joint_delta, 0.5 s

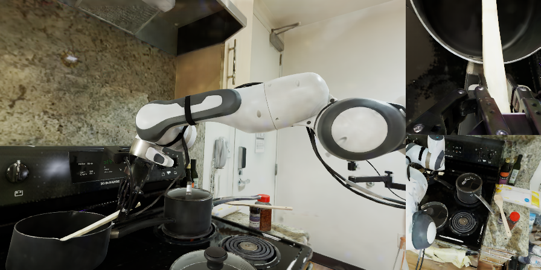R joints 6 46 -7 -59 21 116 111, 819 77 91, 21 24 -95, 89 -45 8, 26. Camera 348 500 317, 46 -89 2, -89 -46 5

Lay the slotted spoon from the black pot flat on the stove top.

R450412520436558487442474
